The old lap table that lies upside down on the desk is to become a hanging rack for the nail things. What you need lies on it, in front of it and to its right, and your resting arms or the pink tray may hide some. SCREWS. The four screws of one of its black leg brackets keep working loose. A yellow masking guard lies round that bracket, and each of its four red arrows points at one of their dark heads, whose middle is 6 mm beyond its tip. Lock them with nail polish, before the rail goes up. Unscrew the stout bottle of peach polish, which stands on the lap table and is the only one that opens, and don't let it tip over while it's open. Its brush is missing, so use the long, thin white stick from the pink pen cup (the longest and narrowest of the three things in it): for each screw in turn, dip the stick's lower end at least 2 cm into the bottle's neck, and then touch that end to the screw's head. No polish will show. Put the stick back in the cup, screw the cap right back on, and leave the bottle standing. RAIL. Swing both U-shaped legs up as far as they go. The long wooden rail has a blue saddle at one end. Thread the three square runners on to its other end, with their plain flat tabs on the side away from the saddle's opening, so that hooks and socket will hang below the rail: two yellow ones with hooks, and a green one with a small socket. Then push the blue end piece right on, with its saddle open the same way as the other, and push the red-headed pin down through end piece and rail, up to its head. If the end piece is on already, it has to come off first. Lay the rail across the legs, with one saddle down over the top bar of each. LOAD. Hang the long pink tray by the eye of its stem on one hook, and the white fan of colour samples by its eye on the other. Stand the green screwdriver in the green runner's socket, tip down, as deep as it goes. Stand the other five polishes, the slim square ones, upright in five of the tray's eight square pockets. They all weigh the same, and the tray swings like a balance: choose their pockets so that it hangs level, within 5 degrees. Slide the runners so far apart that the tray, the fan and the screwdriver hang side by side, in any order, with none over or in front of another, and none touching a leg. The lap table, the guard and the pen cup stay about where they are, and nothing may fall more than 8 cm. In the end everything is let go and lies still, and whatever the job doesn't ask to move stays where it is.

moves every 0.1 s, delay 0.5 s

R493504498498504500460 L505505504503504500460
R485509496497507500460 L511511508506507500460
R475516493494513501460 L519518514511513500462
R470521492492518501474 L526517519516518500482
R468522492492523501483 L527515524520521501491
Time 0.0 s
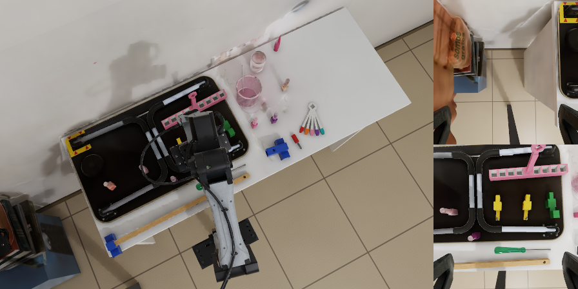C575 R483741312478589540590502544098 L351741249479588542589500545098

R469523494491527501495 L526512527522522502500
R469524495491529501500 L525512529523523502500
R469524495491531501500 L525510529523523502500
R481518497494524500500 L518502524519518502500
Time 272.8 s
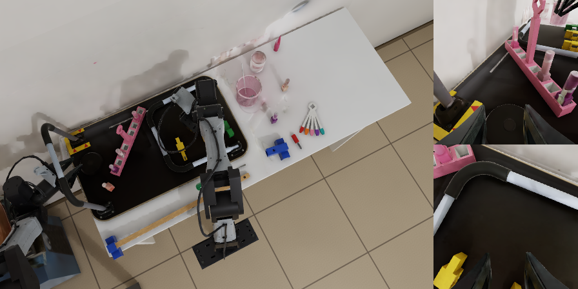C575 R475791351456584532562503578032 L384790311560525576579499438036

R530486498505506500500
R529486499505506500500
R529486499505505500500
R536488498504507500500
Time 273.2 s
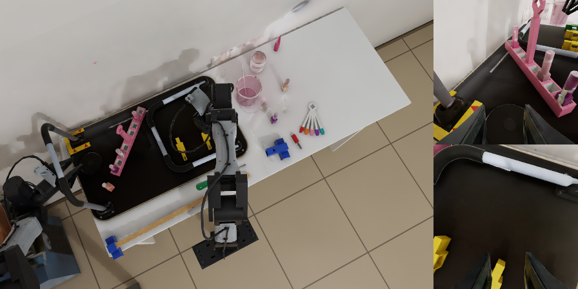C575 R484791351458584535568503573032 L384790311560525576579499438036

R529487499504505500500
R528487498504505499500
R528488498504505500500
R535489497504506500500
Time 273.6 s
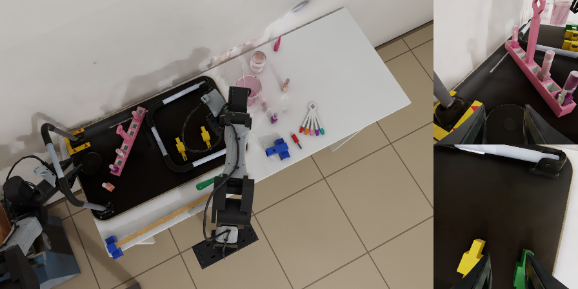C575 R498791350463584540576502565032 L384790311560525576579499438036

R528489497504505500500
R528490498503505499500
R529491498503505499500
R536492499503506499500
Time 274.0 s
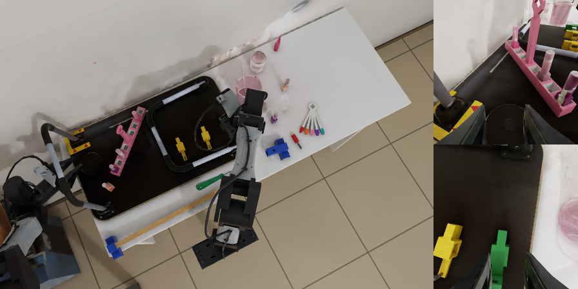C575 R507791350466583543580502560032 L384790311560525576579499438036

R529492500503505500500
R528493502502504500500
R530493503502503500500
R536493503502504500500
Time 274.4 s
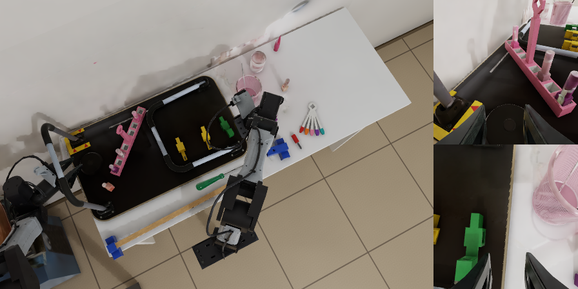C575 R519791349470583547585501552032 L384790311560525576579499438036

R528494500501503500500
R523494499
R517494499501499500500
R518494500
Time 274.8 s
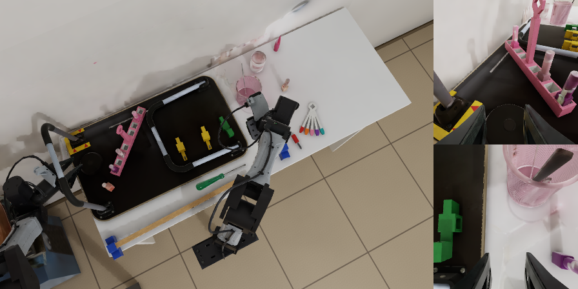C575 R532791349475582551590500544032 L384790311560525576579499438036

R518495498
R515495500
R506494501
R504494500
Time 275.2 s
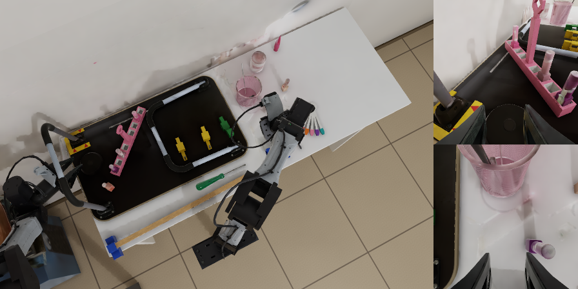C575 R541791349477582552591499541032 L384790311560525576579499438036

R503494499500499501500
R506494500
R507494500
R507494500
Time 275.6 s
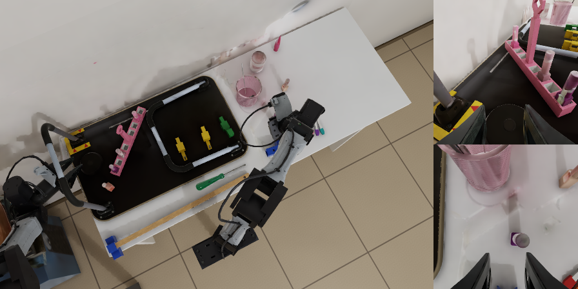C575 R547792349478582553592498540032 L384790311560525576579499438036

R506494500
R503494499
R499494500
R497494500
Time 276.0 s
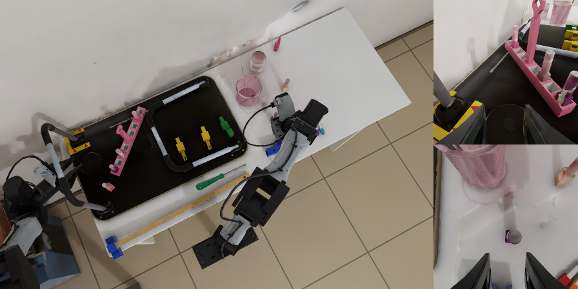C575 R549792349478582553592499540032 L384790311560525576579499438036

R497494500
R497494500
R497494500
R498494501
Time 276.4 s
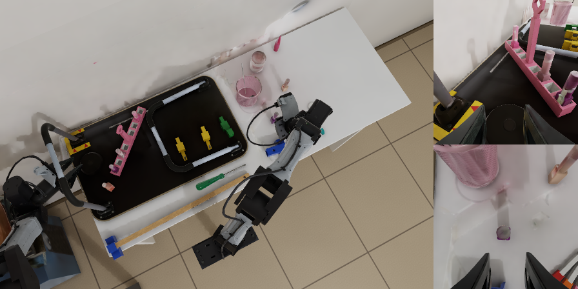C575 R551792348478582553592499540032 L384790311560525576579499438036

R498496501
R499498500
hold
hold
